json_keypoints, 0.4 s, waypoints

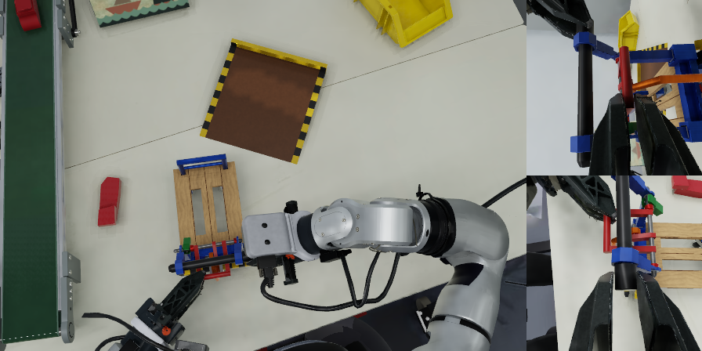R 237 -3 167, 15 70 -70, 98 -17 4, 15. L 238 76 134, 53 -85 -4, -5 1 -100, 7. Camera 78 37 947, 32 -11 -94, -33 -94 0
{"right": {"points": [219.8, -86.9, 251.6, 220.3, -0.5, 166.6, 254.4, -6.4, 167.8]}, "left": {"points": [174.7, 178.1, 138.1, 237.1, 76.3, 120.2, 238.4, 75.9, 147.0]}}

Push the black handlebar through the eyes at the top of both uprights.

{"right": {"points": [219.7, -86.4, 251.6, 212.2, 1.4, 166.3, 262.4, -7.3, 168.2]}, "left": {"points": [174.7, 177.0, 138.6, 236.2, 74.8, 115.1, 237.9, 74.3, 153.6]}}
